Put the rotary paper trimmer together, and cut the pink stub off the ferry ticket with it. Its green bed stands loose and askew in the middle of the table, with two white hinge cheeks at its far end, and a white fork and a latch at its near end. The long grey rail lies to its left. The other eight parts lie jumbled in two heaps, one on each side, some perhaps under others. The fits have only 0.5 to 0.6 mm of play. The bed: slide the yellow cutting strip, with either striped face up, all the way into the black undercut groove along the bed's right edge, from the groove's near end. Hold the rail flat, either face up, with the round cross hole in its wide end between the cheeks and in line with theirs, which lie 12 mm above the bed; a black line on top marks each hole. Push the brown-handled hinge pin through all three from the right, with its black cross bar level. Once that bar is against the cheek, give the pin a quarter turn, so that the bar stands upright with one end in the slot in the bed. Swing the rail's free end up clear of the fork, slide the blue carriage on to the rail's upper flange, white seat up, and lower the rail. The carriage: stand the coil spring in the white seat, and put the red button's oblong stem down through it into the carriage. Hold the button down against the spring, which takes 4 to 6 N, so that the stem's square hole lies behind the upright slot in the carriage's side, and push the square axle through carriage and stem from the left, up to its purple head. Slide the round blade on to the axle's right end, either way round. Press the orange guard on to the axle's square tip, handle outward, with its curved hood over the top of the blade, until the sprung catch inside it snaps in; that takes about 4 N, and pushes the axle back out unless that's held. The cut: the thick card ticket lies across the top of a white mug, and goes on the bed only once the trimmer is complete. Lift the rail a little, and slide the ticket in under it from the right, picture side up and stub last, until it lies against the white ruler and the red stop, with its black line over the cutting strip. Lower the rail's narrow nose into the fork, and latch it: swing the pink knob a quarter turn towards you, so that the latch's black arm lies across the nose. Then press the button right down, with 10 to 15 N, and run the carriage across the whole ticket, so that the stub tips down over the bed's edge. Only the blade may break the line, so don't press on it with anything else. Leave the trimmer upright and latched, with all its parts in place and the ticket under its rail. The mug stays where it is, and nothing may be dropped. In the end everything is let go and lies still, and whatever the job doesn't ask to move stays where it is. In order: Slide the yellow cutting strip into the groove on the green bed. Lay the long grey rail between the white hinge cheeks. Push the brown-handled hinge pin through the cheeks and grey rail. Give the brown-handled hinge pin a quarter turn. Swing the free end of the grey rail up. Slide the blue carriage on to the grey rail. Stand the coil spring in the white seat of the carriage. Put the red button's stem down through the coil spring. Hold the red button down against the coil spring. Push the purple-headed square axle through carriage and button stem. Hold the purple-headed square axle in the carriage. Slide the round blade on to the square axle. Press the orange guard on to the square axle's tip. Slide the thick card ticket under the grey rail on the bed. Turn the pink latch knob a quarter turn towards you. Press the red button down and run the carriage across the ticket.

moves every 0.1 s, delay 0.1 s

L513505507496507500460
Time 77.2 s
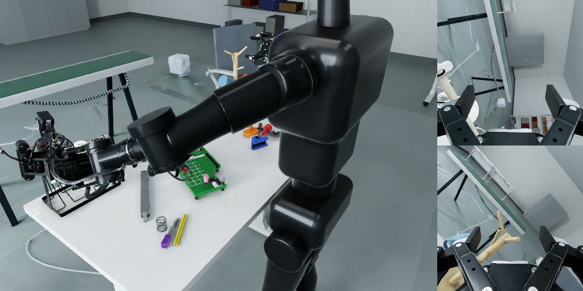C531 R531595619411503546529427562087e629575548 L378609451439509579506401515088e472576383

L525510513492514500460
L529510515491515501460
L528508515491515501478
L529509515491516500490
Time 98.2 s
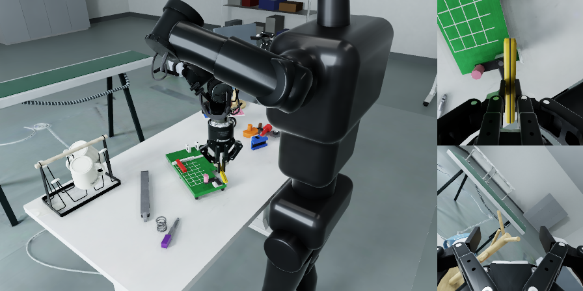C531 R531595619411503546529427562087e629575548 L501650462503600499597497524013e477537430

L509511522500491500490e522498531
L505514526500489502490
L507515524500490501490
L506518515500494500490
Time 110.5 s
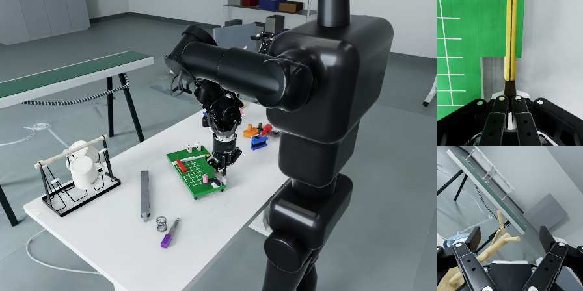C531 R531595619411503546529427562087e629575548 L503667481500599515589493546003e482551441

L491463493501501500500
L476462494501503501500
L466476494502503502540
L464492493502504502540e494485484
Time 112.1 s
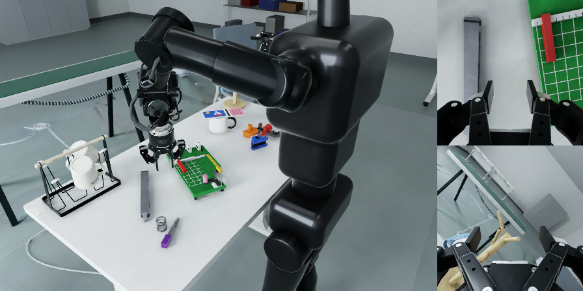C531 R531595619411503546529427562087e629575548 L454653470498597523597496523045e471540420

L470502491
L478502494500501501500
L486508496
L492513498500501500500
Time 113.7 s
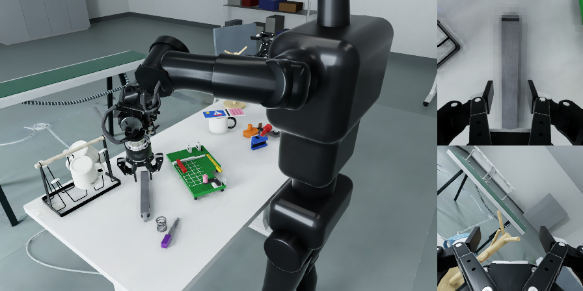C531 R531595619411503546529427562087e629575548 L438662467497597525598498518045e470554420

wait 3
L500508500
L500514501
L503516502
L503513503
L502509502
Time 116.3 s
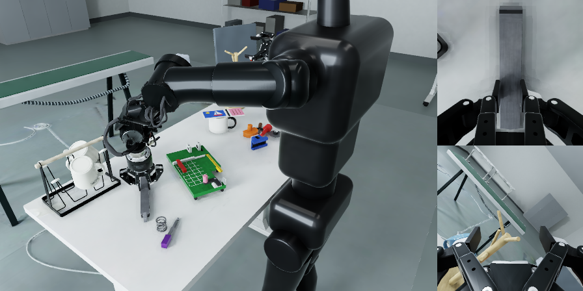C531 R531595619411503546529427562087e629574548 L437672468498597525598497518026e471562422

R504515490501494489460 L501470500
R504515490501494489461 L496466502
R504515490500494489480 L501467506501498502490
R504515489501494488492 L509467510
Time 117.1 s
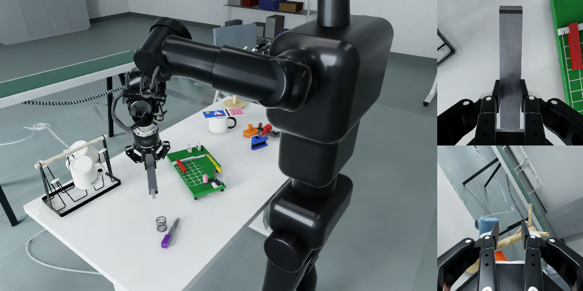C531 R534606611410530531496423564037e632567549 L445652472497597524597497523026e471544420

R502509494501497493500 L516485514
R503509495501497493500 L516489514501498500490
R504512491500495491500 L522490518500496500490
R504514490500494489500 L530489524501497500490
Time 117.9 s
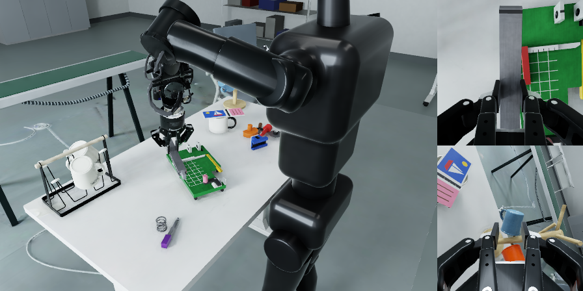C531 R537616605417552519469427561037e631563551 L463645484494597524594498533026e474537425

R502507494500497494500 L519496516e503502507
R502509494500496493500 L521501515501498499490
R503513491501495490500 L524504518501496500490
R503513491501495490500e493492504 L532505522501497500490
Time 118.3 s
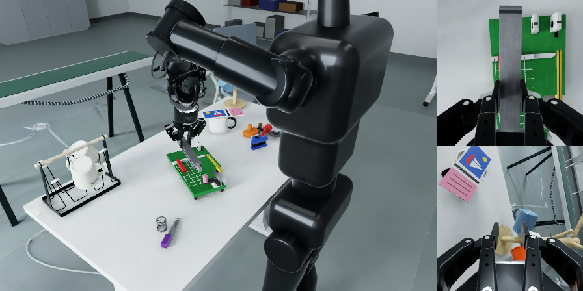C531 R538620601423562514456432558037e629562551 L472644491492596525592498538026e477538430

R502508492500496494500e494491504 L521504513
R503510493500495492500 L518511512500499500490
R505516489501493487500 L519519514500497500490
R503513491501495490500 L519517513
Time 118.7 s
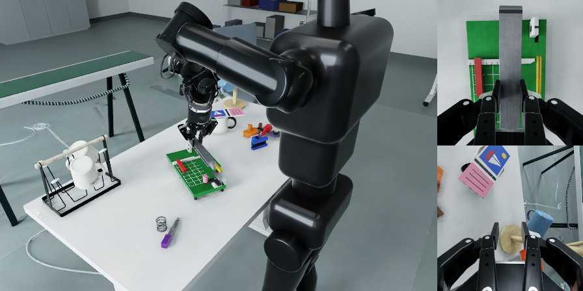C531 R539624598429570509445437555037e627560553 L480646496491596525591498541026e480540436

R503514489500494489500 L510520506500499500490
R505520485500491485500e481488508 L502525503
R504521485501491484500e474477510 L501517500
R507520487502491483500 L501505500
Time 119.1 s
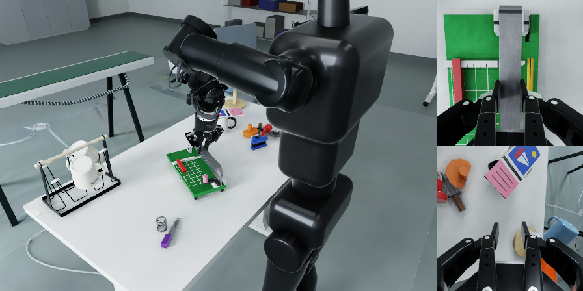C531 R541633592446584502426452547037e620557555 L485656499491596525590498543026e483548441

R507520487502491483500
R506521486501490483500
R506521486501490483500
R506520487502490483500
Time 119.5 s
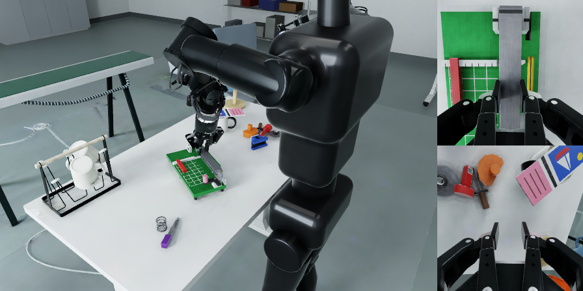C531 R544642586469595496411472536037e607549558 L485657499491596525590498543026e483549442

R506521486502490482500
R506521486502490483500
R504513493502494490500
R502513497501497495500
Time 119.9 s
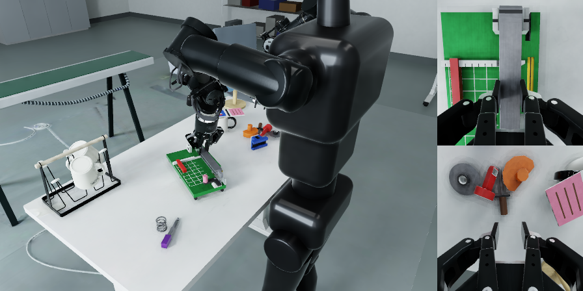C531 R546650580492600495403493524037e589545557 L485657499491596525590498543026e483549442

R502515499500498497500e480505495
R502516497500498497500e478504494
R502512500501498497500
R500510499
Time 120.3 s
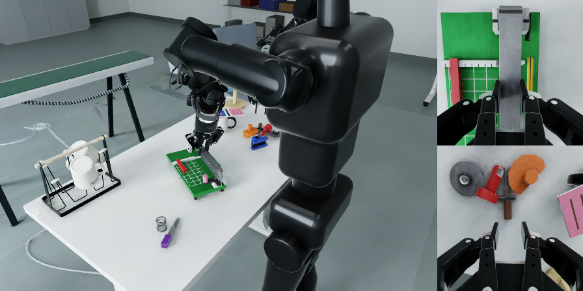C531 R547655579496600495402498521037e582547556 L485657499491596525590498543026e483549442

R501509499500500498500
R501508499e487502495
R501507499500499499500e485501494
R502507500
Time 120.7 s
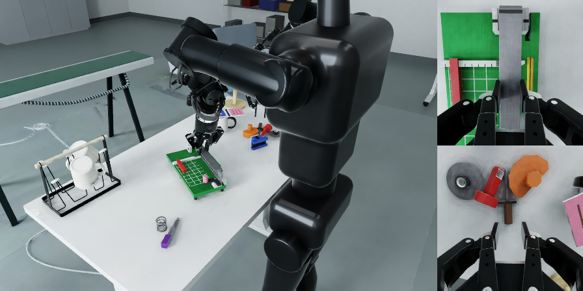C531 R547659578498600494402499521037e578550554 L485657499491596525590498543026e483549442

R500506500501499499500
R500504500
hold
hold
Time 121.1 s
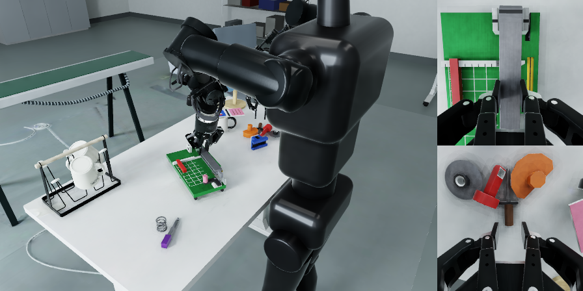C531 R547661578499600495402500519037e576550554 L485657499491596525590498543026e483549442

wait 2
L500502500
L500504500
L500506500
L500506500
L500506499
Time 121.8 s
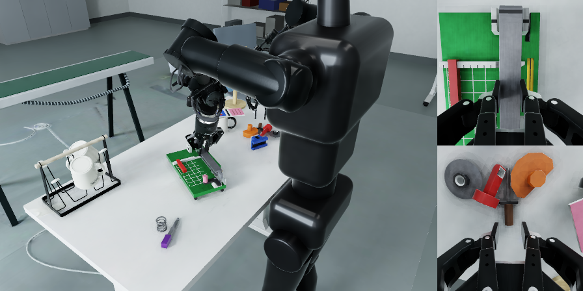C531 R547661578499600495402500519037e576551553 L485658499491596525590497543026e483550442

L500506499
L500507499
L500506499
L501506499
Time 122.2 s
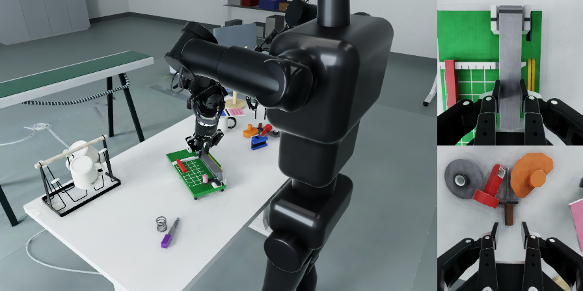C531 R547661578499600495402500519037e576551553 L485660499491596525590497543026e483551442

L500507499
L500507499e498509498
L500506499e497509497
L501504499
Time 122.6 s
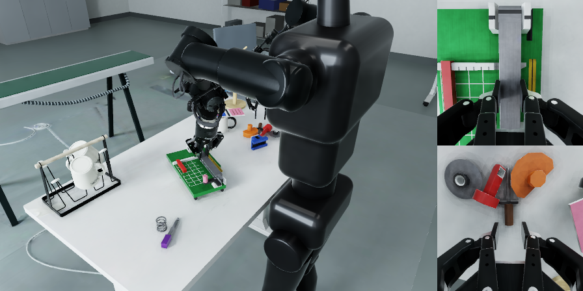C531 R547661578499600495402500519037e576551553 L485662499490596526590498543026e483553442

L501502498
L500501499
hold
L501501498
L501501497
L502500496
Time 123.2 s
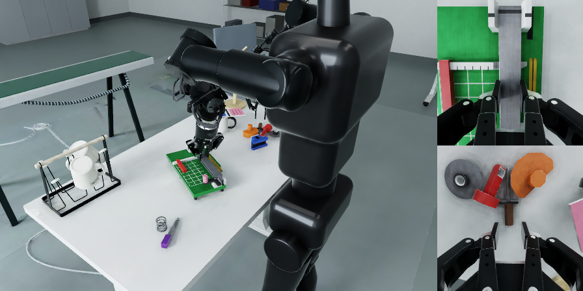C531 R547661578499600495402500520037e576551553 L485663499491596525590498543026e482555442

L502500496
L502500496
L501500497
L501500497
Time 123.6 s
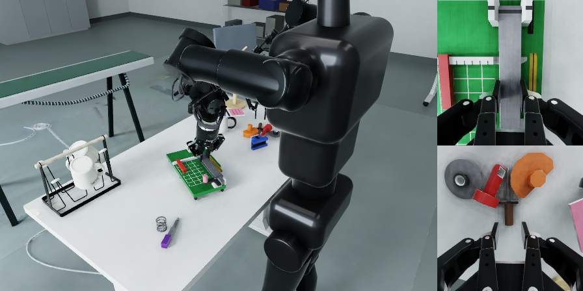C531 R547661578499600495402500520037e576551553 L486663498491596525590498543026e482554441

L502499496
L502500495
L500500500500500500490
L500500500
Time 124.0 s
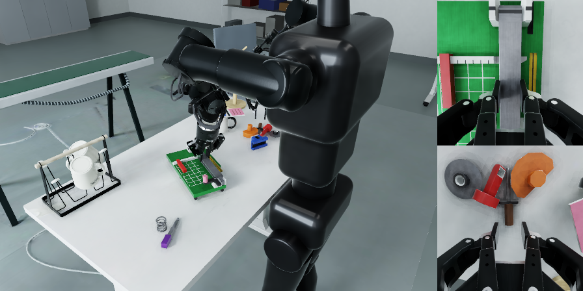C531 R547661578499600495402500520037e576551553 L486663497490596526590497543026e482554441

hold
hold
hold
R500508499
R500514499
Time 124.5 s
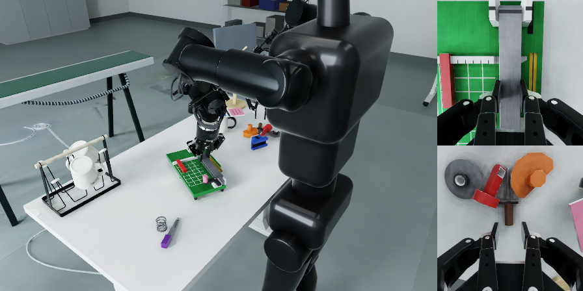C531 R547661578499600495402500520037e575551553 L486663497490596526590497543026e482554441

R500515499
R498512499
R498508498e491507495
R498506498e491505495
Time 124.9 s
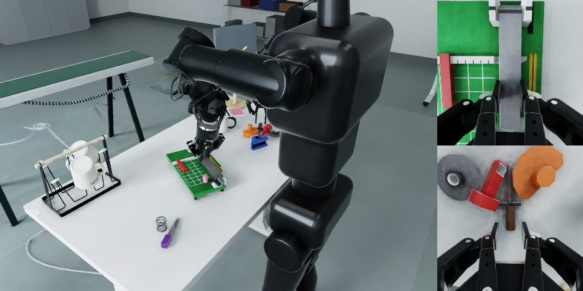C531 R547667578500600495402501520037e574556553 L486663497490596526590497543026e482554441

R500506501
R500507500
R500507499
R499506499
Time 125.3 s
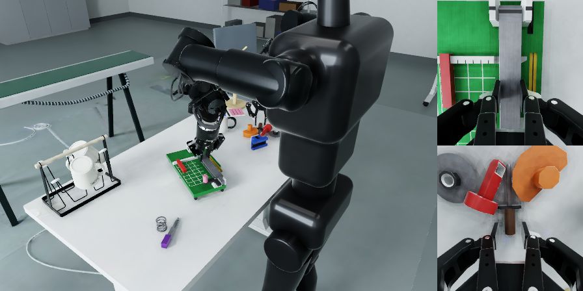C531 R547670578500600496402501520037e572558552 L486663497490596526590497543026e482554441

R498504499
R498501499e495502497
R498500498499500500463e495500497
R500499500500499500463
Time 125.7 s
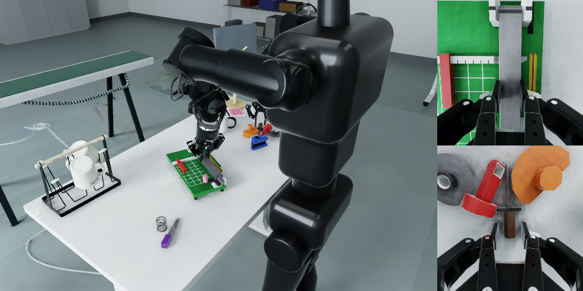C531 R547671578500600495402501520030e571560551 L486663497490596526590497543026e482554441

R499499500500499500477
R500500499500500500485
R499500500500500500485
R499500500500500500485
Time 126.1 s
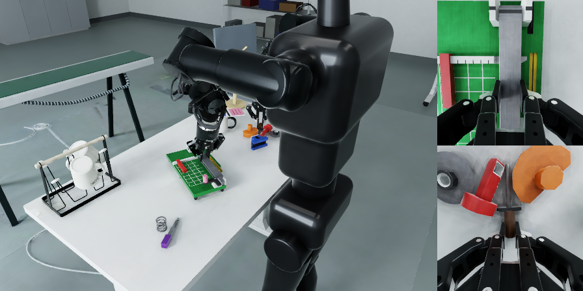C531 R547671578500600495402501520016e571559551 L486663497490596526590497543026e482554441

hold
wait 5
R500481500
R500462500
R500461504500507501490
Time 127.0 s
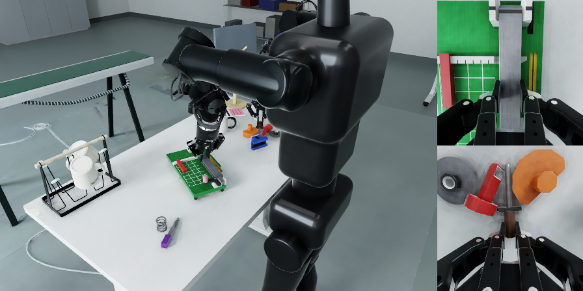C531 R547666577500600495402501519016e571556551 L486663497490596526590497543026e482554441

R503470504500513500490
R504485505500516500490
R503496506500517500490
R504501504500518500490e498500499
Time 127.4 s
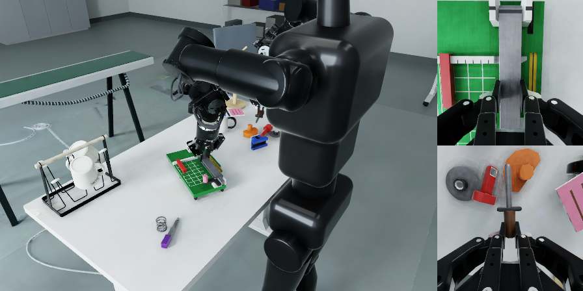C531 R547656579499600495407501537016e574546552 L486663497490596526590497543026e482554441

R503501505500518500490e497500498
R505501506501517499490
R504502507501518499490
R505502505500518499490
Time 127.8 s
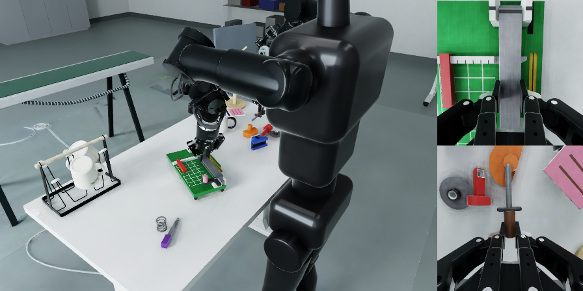C531 R548656581497600496421500561016e574546552 L486663497490596526590497543026e482554441

R504501505500518500490
R503500506500519500490
R504501505500519500490
R503501505500518500490
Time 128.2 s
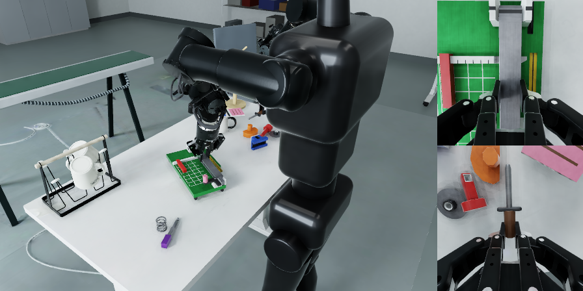C531 R550657583497600497440500580016e576546553 L486663497490596526590497543026e482554441

R504501505500518500490
R503501505500518500490
R503501505500518500490
R503501506500518500490
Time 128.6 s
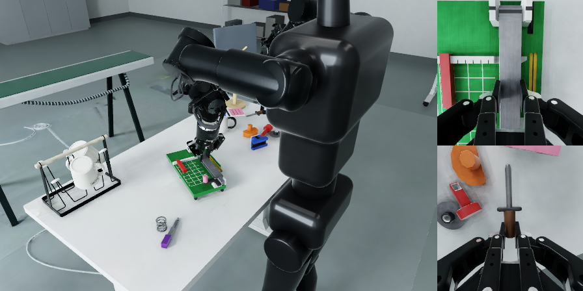C531 R551657585496600498464501593016e578547554 L486663497490596526590497543026e482554441

R504501506500518500490
R504501506500518500490
R503501506500518500490
R503501506500519500490
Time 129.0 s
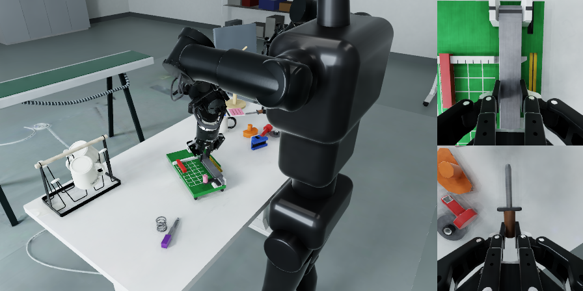C531 R552658587495600499490501600016e579548555 L486663497490596526590497543026e482554441

R503501506500519500490
R504502506500518500490
R504502506501518500490
R503511504501512500490
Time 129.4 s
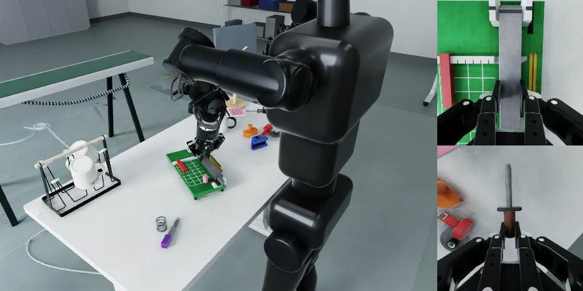C531 R553658589495600500518501598016e581549555 L486663497490596526590497543026e482554441

R502518501499506500490
R502518500499503500490
R500513500500502500490
R499511500
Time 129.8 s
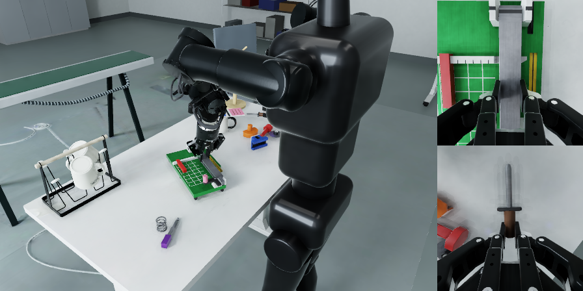C531 R553664590495600501527501596016e581554556 L486663497490596526590497543026e482554441

R499509500
R500508500
R500507499
R499506499
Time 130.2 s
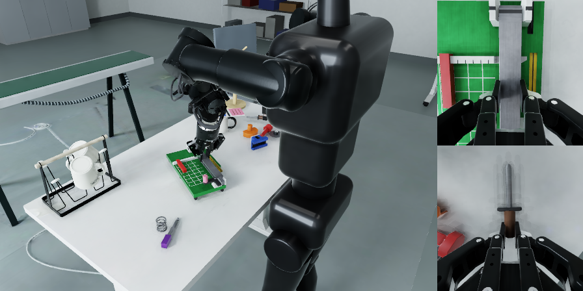C531 R554668590495600501528501596016e580558555 L486663497490596526590497543026e482554441

R499506500
R499507500
R500504499
hold
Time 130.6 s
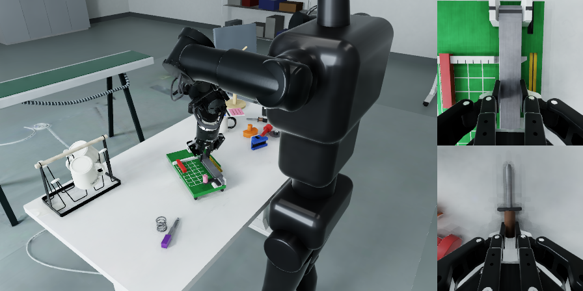C531 R554671590495600501528500596016e579561555 L486663497490596526590497543026e482554441

hold
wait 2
R499500500500500500515
R499500500500500500515
R500500500500500500512
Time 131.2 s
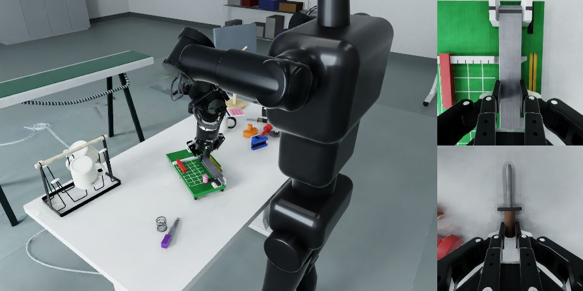C531 R553671590495600501528501596023e579561555 L486663497490596526590497543026e482554441

hold
hold
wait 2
R499500500502500507500
R499499501504500514500
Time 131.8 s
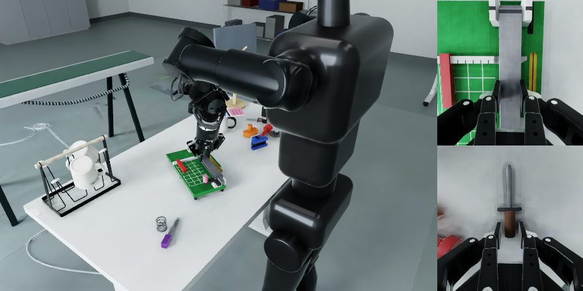C531 R553671590493600502527500596029e581560555 L486663497490596526590497543026e482554441

R502498499504501516500
R501498499504501517500
R501499498504501517500
R503500499504501516500
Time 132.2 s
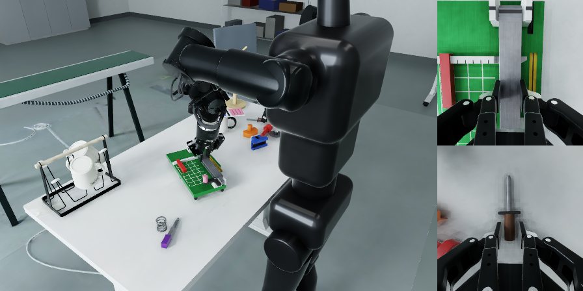C531 R552670591469594510527499596029e591557558 L486663497490596526590497543026e482554441

R503500499504500516500
R503500499504500516500
R504501499502501508500
R504502499
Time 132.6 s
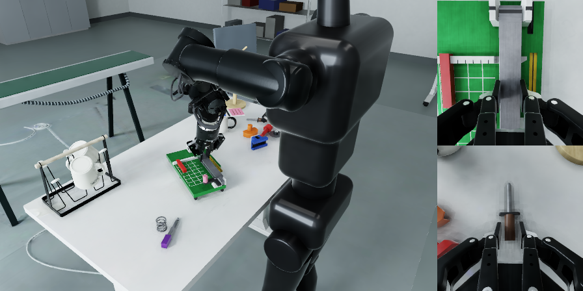C531 R552669590448584516528499596029e598559559 L486663497490596526590497543026e482554441

R500500500500500500471
R500500500500500500471
R500500499500500500483
R500500500500500500485
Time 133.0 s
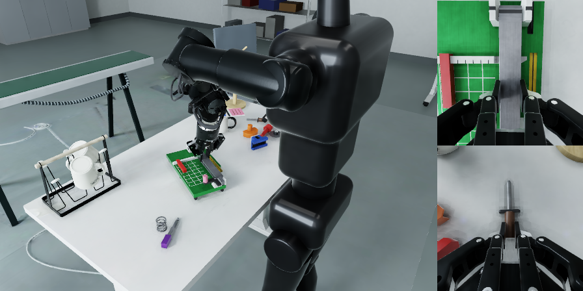C531 R553670590448584516528499596016e599559559 L486663497490596526590497543026e482554441

R501500500500500500485
R500500500500500500485
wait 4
R500485500
R500470499
R500469501 L500500500
R496471495500498501490 L500500501500500500514
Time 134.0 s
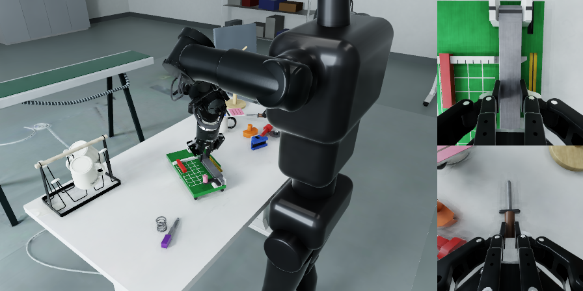C531 R552662590448584516528499596016e602553559 L486663497490596526590497543026e482554441

R492469490500496500490
R491470489500496500490 L499500501501500500496
R487473485500495501490 L499499502501500500490
R484477480500493501490e513487497 L499499501500500500494
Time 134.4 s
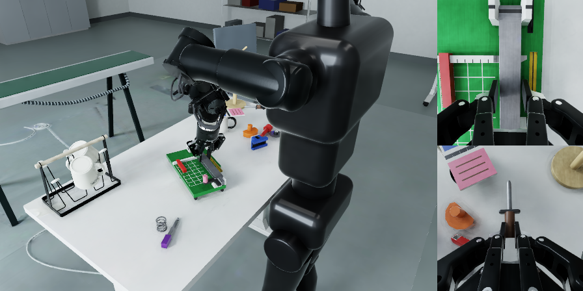C531 R549650586447584513522499597016e606543558 L486663497490596526590497543030e482554441

R482477477499492501490e512489497
R488484486499496502490
R486488484500495502490
R482488477500492501490
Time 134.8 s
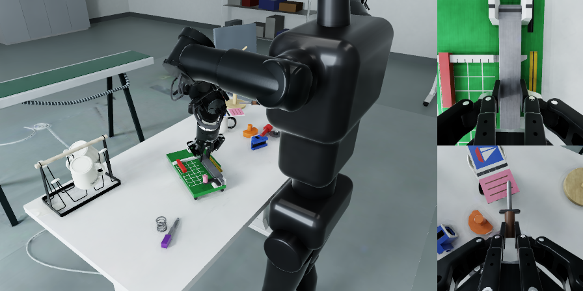C531 R543643578445583507513500599016e609539557 L486663497490596526590497543027e482554441

R478486473500491501490
R485491482500494500490
R485496481500493500490
R480498475500491501490
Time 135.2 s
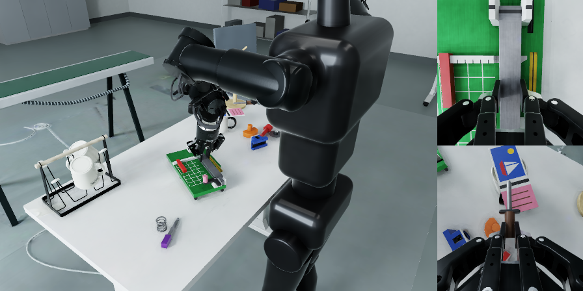C531 R536639570444583502503500600016e607537556 L486663497490596526590497543027e482554441

R476497470499490501490
R485498481500494501490
R485499481500493501490e493504501
R481501475500491501490
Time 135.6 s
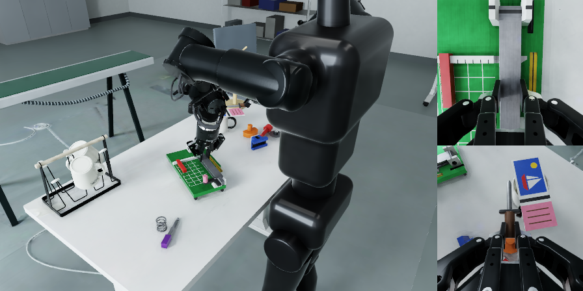C531 R528638561443582495492500600016e602537557 L486663497490596526590497543027e482554441

R477501470499490501490
R486502480500493500490
R485505481500493500490
R481508477500492501490
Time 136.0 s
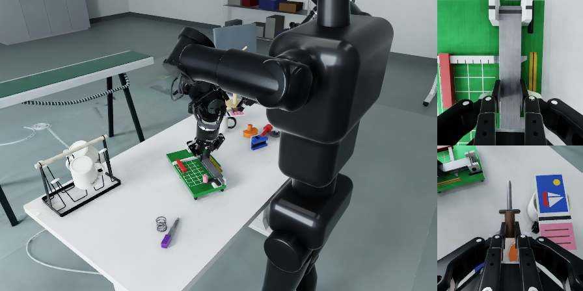C531 R521639552443582488480500598016e596539557 L486663497490596526590497543027e482554441

R478509472500491501490
R486507482500494501490
R487511483500494501490e487513499
R484518480500493500490
